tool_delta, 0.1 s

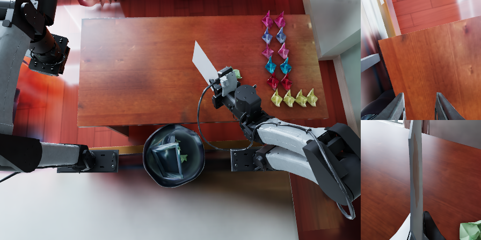R 136 723 275, -49 43 76, 84 1 54, 8. L -328 583 262, -21 98 3, 17 0 98, 29. Camera 867, 3 98 18, 100 -3 0

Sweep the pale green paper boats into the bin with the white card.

R497544487464502517492 L500500500500500500501
